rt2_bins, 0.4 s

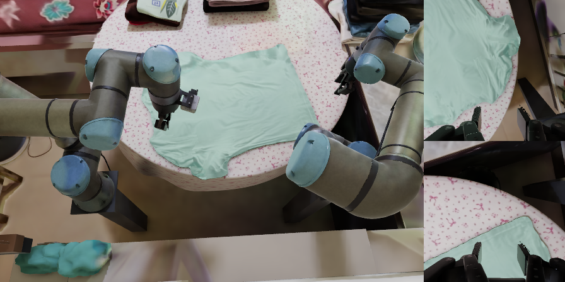R 295 -462 203, 6 10 -99, -96 29 -3, 50. L 133 143 324, 12 9 -99, -95 30 -9, 49. Camera -315 28 1122, 41 -2 -91, -5 -100 -1

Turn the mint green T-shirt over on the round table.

0 123 130 120 125 131 140 111 123 118 112 125 131 140 111
